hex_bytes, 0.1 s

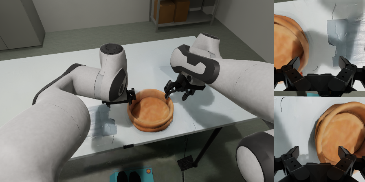R 185 659 552, -26 96 -10, -95 -27 -13, 85. L -78 635 497, 0 99 12, -99 1 -13, 85. Camera 756, 0 74 67, 100 0 0

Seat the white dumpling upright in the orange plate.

80B7EE7AB8008008000028148B77F37FD7DF80F00F
